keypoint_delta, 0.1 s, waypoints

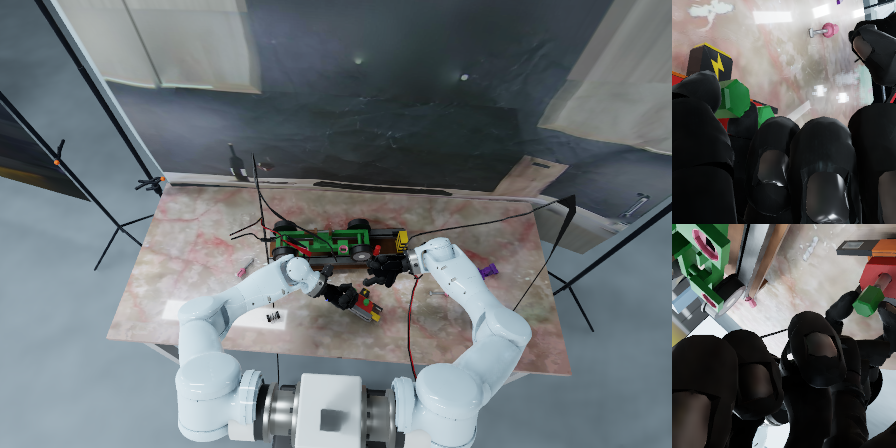R 120 1137 505, -32 95 -1, 95 32 1, 28, tips -32 -123 201, -7 -160 190, -6 -127 125, 12 -123 117, 18 -112 91. L 60 1201 491, 48 74 47, 68 3 -73, 16, tips -2 133 207, 10 147 195, 4 121 123, 13 120 110, 29 119 94. Camera 1274, 0 84 54, 100 0 0

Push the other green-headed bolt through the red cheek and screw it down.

R500500499496499501505501501t501499500i501501499m500500500 L496507504496499503520500481t500500500i500500500l500500500
